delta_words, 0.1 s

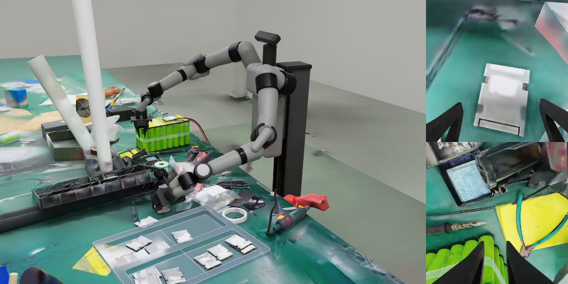R -353 698 2006, -3 100 1, -98 -3 -19, 22. L -195 795 1478, -43 72 54, 78 -1 63, 78. Camera 828, 0 34 94, 100 0 0

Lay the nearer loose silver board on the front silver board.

R tipaway 0 open 2 L left 2 down 14 away 3 tipaway 0 close 1
